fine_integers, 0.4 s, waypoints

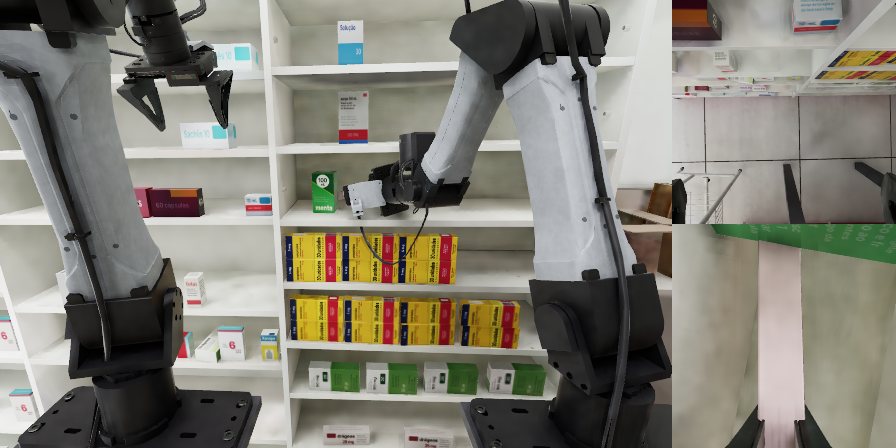R 512 -33 45, 89 44 -14, 5 21 98, 14. L 274 258 194, 44 -1 -90, 0 -100 1, 98. Camera -254 4 173, 96 6 -26, 6 -100 -2
51202,-3316,4458,8761,17114,13328,1359,27417,25756,19416,30482,116,7136,9816

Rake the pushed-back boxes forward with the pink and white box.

48780,-3162,5916,7059,17933,14471,1018,27413,25755,19418,30481,117,7136,9820
